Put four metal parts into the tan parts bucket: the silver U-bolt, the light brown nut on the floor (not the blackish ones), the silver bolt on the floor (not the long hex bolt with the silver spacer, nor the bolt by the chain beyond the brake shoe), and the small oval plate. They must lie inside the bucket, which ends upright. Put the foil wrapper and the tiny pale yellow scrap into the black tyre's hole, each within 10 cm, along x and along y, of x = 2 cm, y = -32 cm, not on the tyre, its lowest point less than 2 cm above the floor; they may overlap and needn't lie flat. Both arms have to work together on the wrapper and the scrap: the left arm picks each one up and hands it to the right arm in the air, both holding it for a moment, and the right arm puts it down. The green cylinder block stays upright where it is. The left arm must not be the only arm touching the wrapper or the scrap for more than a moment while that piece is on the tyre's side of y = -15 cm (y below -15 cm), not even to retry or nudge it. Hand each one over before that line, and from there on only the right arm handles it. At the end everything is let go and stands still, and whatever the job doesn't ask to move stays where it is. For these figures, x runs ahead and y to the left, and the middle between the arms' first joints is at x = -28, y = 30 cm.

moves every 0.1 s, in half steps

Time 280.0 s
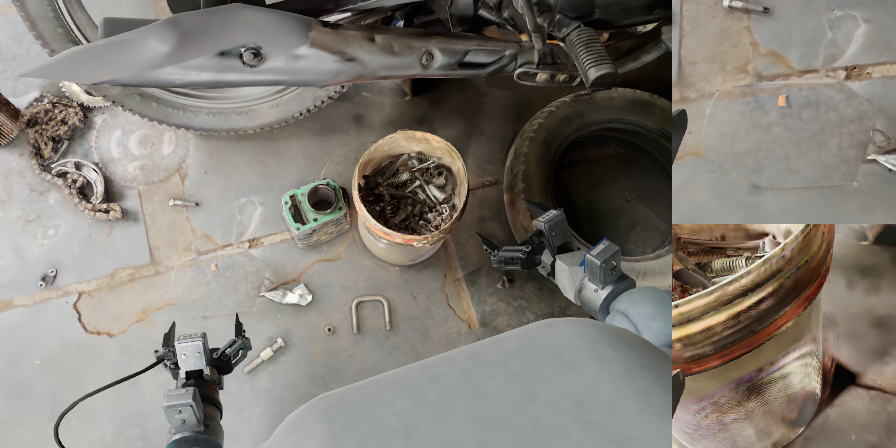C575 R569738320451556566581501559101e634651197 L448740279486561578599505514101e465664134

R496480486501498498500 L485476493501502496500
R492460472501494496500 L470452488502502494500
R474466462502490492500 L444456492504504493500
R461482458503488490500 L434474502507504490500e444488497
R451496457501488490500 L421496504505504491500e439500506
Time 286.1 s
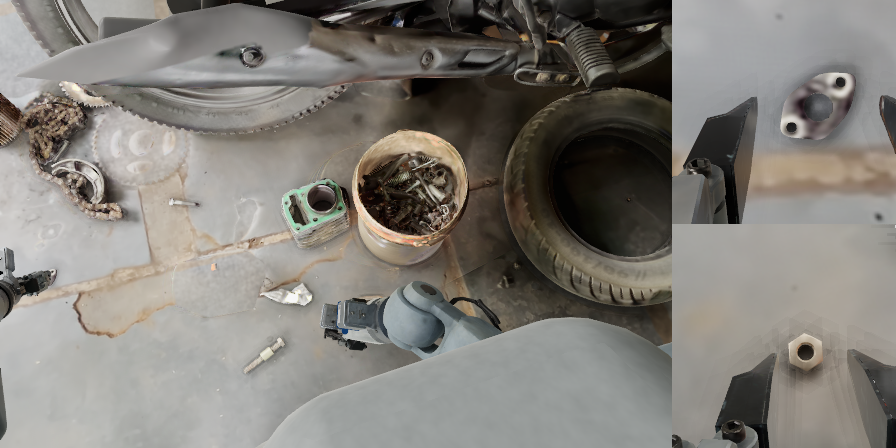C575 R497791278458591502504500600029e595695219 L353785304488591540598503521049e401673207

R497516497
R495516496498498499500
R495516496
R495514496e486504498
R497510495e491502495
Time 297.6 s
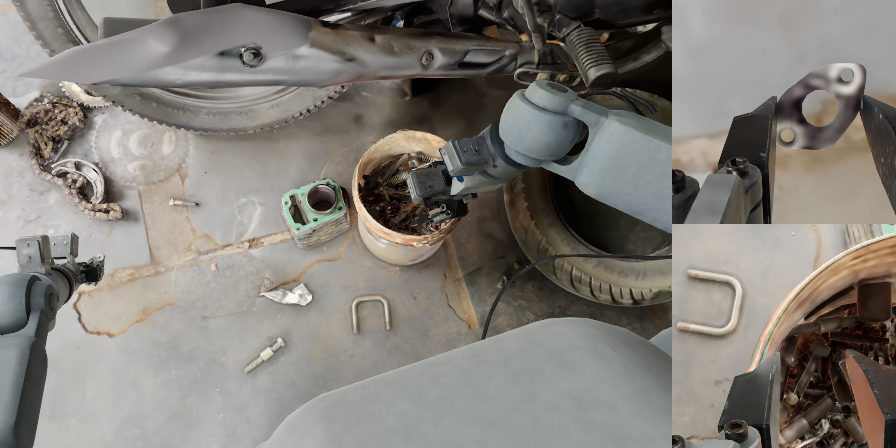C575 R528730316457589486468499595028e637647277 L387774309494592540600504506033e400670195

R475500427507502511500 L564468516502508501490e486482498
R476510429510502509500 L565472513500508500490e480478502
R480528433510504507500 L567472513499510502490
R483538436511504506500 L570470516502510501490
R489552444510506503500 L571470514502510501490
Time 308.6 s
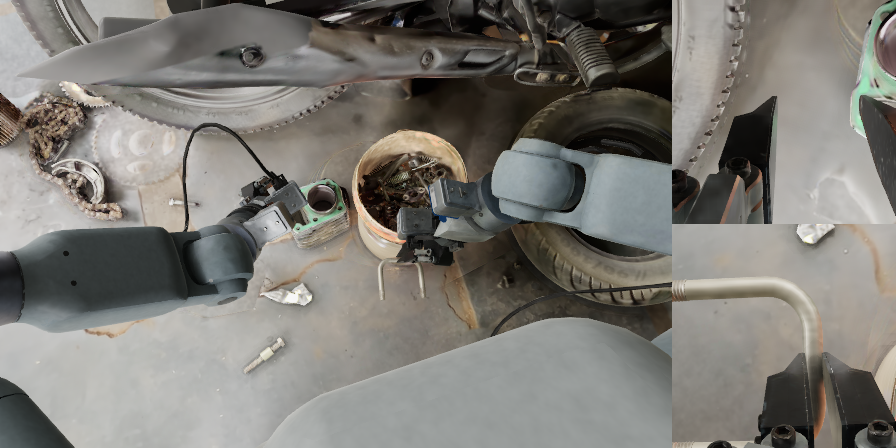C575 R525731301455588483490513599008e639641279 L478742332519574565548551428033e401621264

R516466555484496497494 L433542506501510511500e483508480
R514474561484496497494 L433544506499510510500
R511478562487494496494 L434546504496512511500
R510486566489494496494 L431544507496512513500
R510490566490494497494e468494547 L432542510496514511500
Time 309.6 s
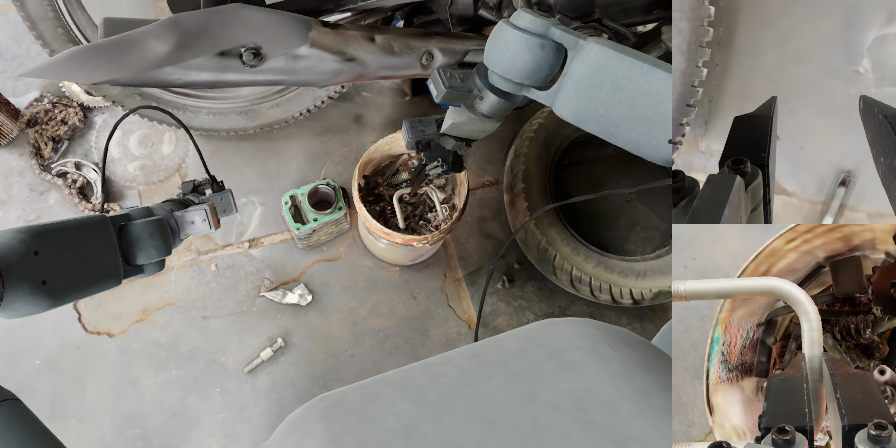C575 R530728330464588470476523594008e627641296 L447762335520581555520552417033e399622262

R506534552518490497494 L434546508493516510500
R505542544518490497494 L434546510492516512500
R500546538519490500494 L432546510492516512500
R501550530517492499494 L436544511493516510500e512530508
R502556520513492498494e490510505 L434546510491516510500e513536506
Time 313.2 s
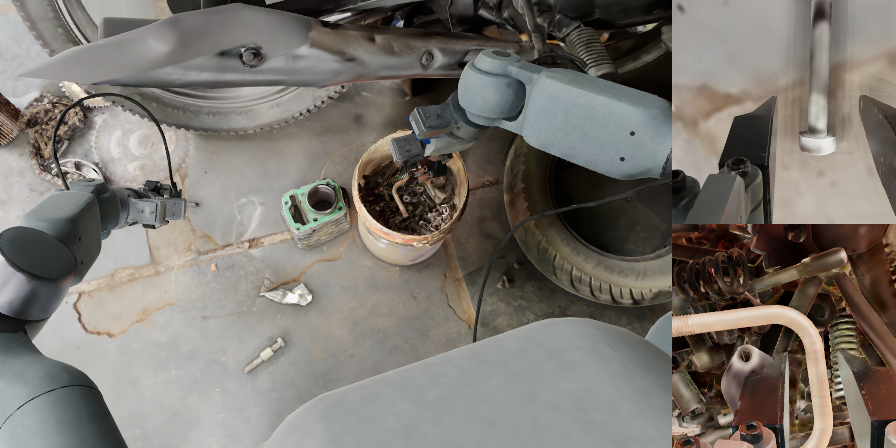C575 R530753342469594488466501594021e620648299 L418792339521591536488539409033e414649268

R501496503 L500514506502498501500
R501496503 L500514506
L501510504
L501504503
L503504499
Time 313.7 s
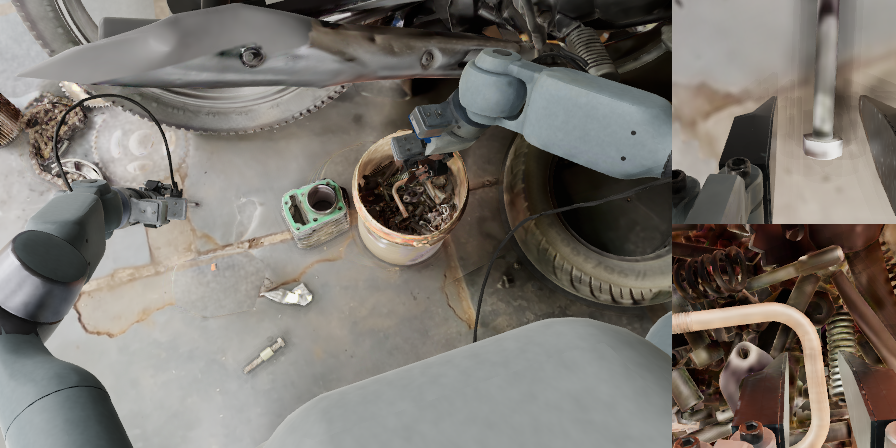C575 R530753342469594488466501594021e620648299 L418794340520590538489540409033e416652268

L503504497
L503504497
L503504497
L503504497
L503504497
L503504497
L503504497
L503504497
L503504497
L503504497
L503504497
L503504497498498499467
L503504497498498499467
L502500501500500500478
L499498504502500501488
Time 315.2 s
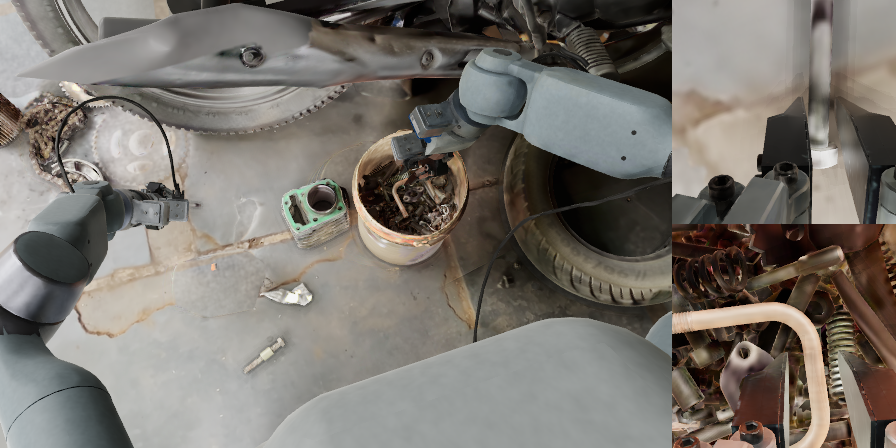C575 R530753342469594488466501594021e620648299 L419795339520591537489539409013e416652268

L497498503500500500488
L498498499500500500488
hold
hold
hold
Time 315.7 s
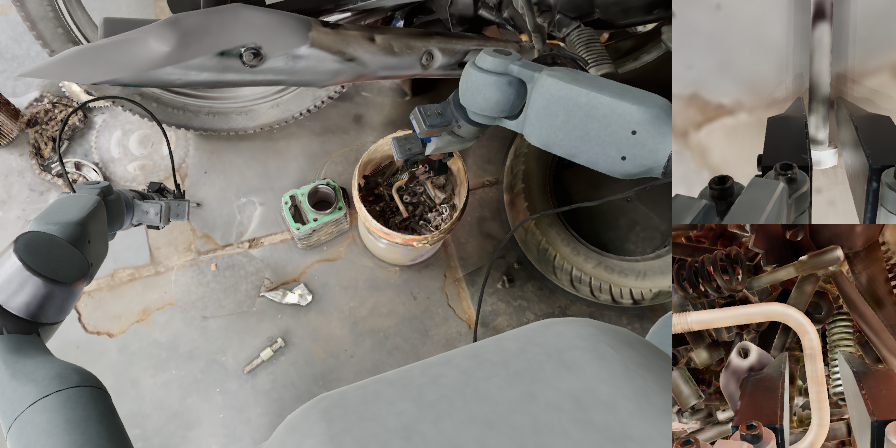C575 R530753342469594488466501594021e621647299 L419795340521591537489540409013e416651268

hold
R505474497 L505472497
R509450497499502502500 L514446494501500498490
R511436493500504506500 L534434492
R513438485501506509500 L549440486500504494490
R521446473501508511500 L560444484501506492490
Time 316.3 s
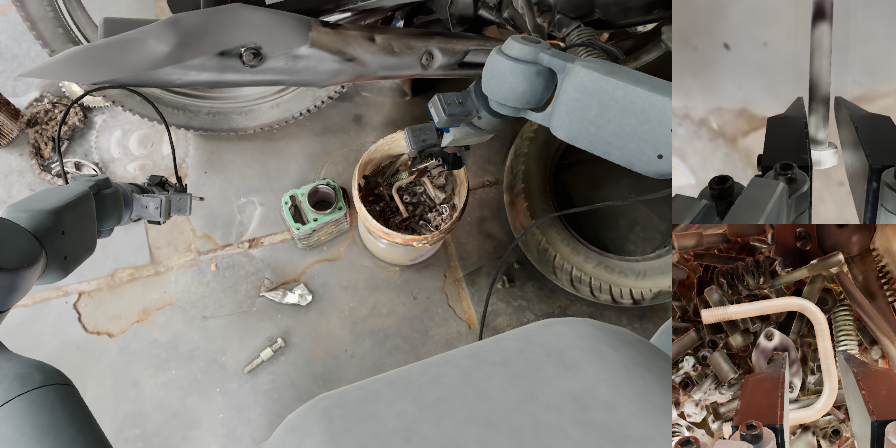C575 R533741341466593488469500595021e627642295 L424783339522590538489541409013e409638269

R524452466500510513500 L553446485500504494490
R529462457500514515500 L557448487
R528466452499514516500 L559448487501504496490e475458486
R532474445498514518500 L561450488502504494490e476466482
R531478443498514518500 L562452490501502492490
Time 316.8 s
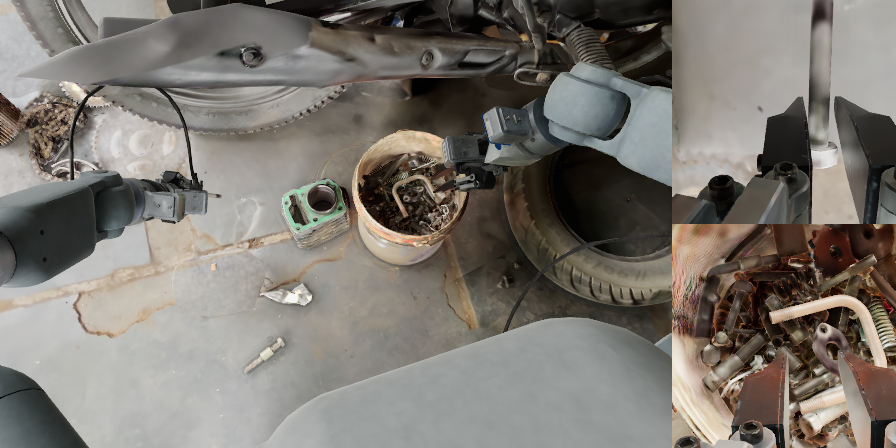C575 R541730330450586494483497599021e642630279 L437769336526589538488542410013e403625266

R536486440496514518500 L565452494501504492490
R534490441496514518500 L561452492502504494490
R538496441497514516500 L559456492501504496490
R537500436497512516500 L564456491502504494490
R535508438498510514500 L563454493502504494490
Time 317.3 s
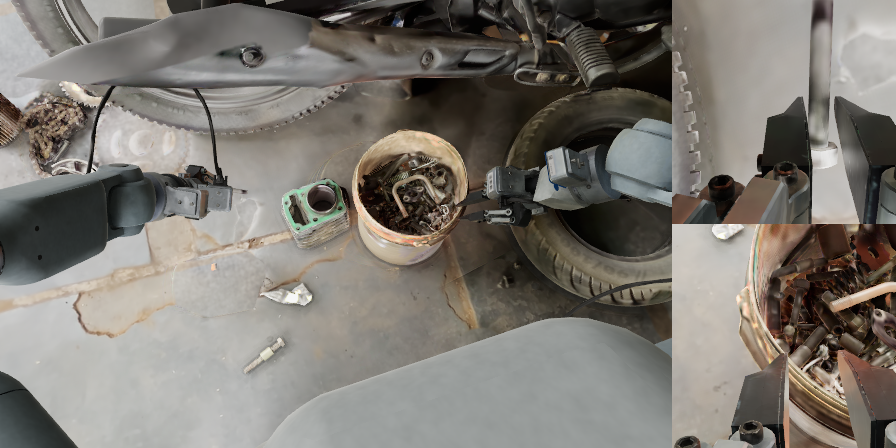C575 R550727317436577500496496600021e649615267 L451758334531587538487544411013e402618266

R534514440498510514500 L561454492500504494490
R525512454499508510500 L564454495500504494490e492484491
R519512468498506506500 L565456494501504496490e492488491
R509506478498504506500 L568456492501504496490
R511508478498504506500 L568456492501506496490
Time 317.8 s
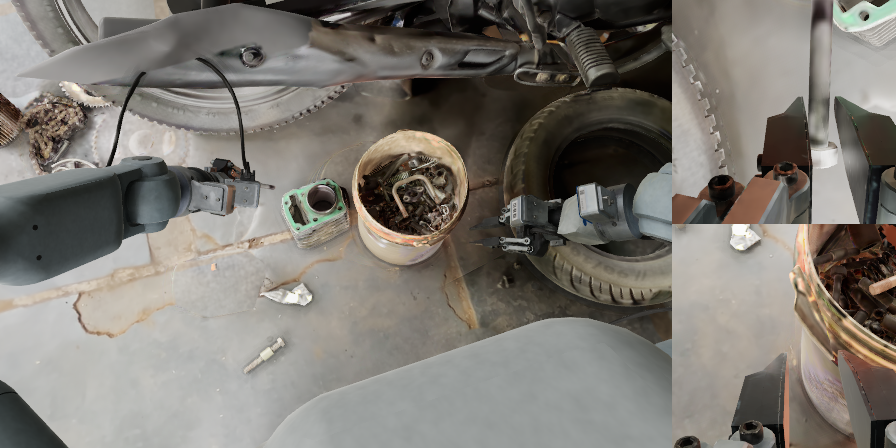C575 R555729309430571504502497600021e650608263 L465748333534586538486545412013e401613265

R512508481498504506500 L567458494499506496490
R514508481498504506500 L571458494499506496490
R514508483499504504500 L569460495501506496490
R514510481499504504500 L569460495501508496490e504494506
R512508481498504506500 L569464495499508497490e506498506
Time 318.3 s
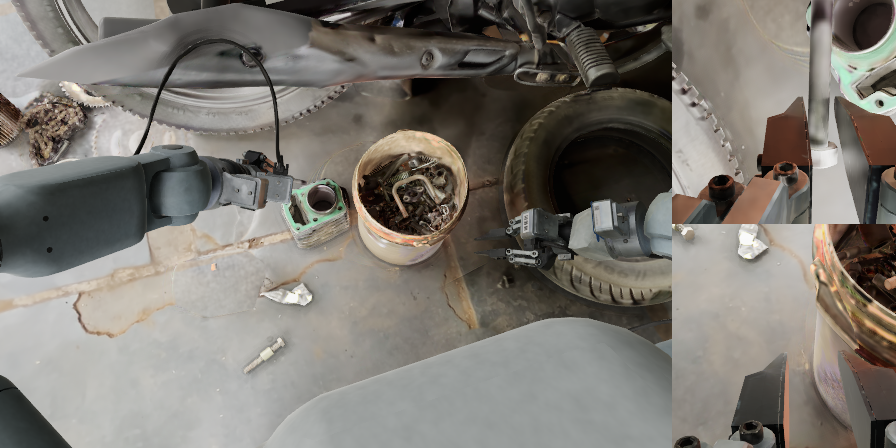C575 R557730305426568505505497600021e650607263 L480738332538585537483546413013e403609267

R513510479498504506500 L570464497499506497490
R512510481499504504500 L571466495499506497490
R513510479499504504500 L571466495499506496490
R513508479 L571468495499506497490
R513510479497502501500 L571472495498506499490
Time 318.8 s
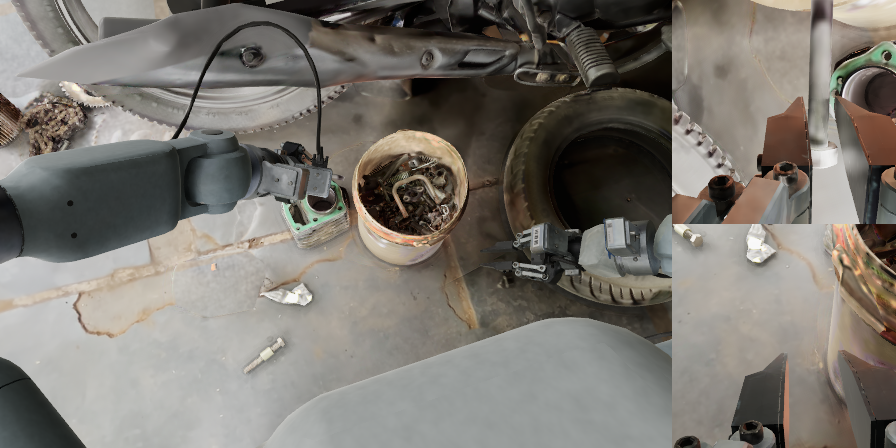C575 R559731300424565507508498600021e650606263 L496730332541585534480545413013e408608271

R508506488 L577472497497506497490
R506504496 L577476497497506497490e526512523
L574484499494504498490e528520524
L576490499492504498490
L575502503490502499490
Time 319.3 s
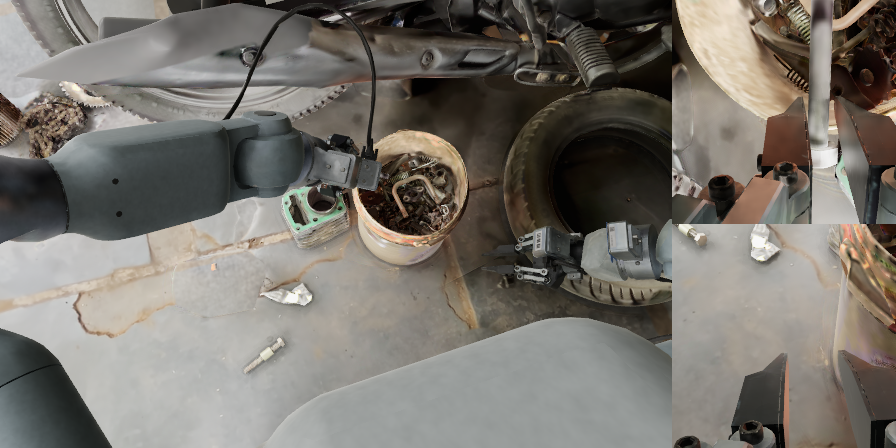C575 R560732299424564507508499600021e650606263 L514726331543586528477540412013e416610278

L574510505488500498490
L568528505488496498490e543554529
L561540507487496500490e543568524
L553554504485496500490
L546556508490494499490
